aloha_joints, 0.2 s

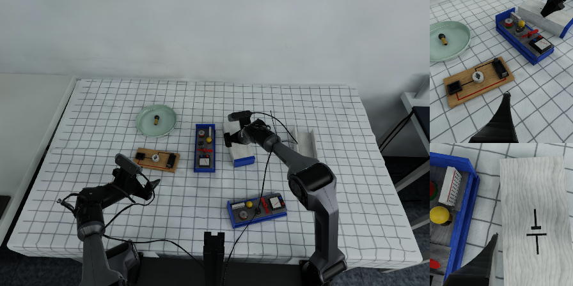R joints 28 121 -94 -11 39 23, 468 -63 65, 45 13 -88, 26 -97 -1, 99. L joints 30 50 -27 -59 56 89, 234 247 168, 66 -42 -62, -54 -84 -1, 69. Camera -133 21 928, 55 2 -83, 5 -100 1
[0.516, 0.869, -0.469, -1.026, 0.986, 1.558, 0.69, 0.497, 2.108, -1.634, -0.184, 0.676, 0.398, 0.99]

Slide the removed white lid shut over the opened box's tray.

[0.516, 0.869, -0.469, -1.026, 0.986, 1.558, 0.70, 0.504, 2.127, -1.675, -0.216, 0.679, 0.431, 1.00]
